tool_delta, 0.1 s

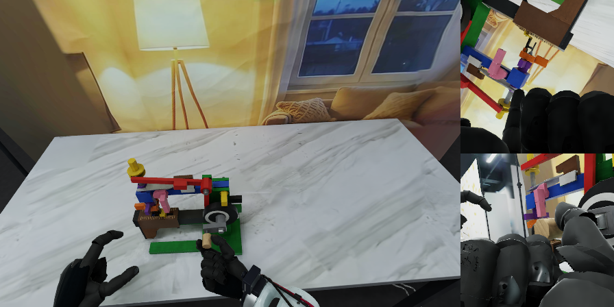R -64 545 273, -27 -46 85, 90 -44 5, 21, tips 17 -128 201, 27 -144 196, -1 -111 118, 8 -116 107, 22 -114 97. L -235 527 228, 78 20 59, -57 -16 81, 67, tips -40 113 203, -24 189 201, -10 125 107, -2 127 93, 8 125 80. Camera 704, -1 70 72, 100 2 0

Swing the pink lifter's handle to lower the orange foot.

R509499496500500500524t488512507i494484509 L500486465500501499503t499499500i499501500l500500500
